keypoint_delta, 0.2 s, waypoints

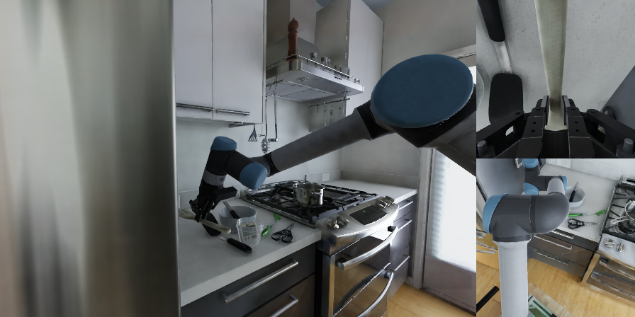R -133 257 676, -32 91 28, -66 0 -75, 17. Camera 379, 0 7 100, 100 0 0

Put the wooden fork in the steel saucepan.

R519488554504506481524505510
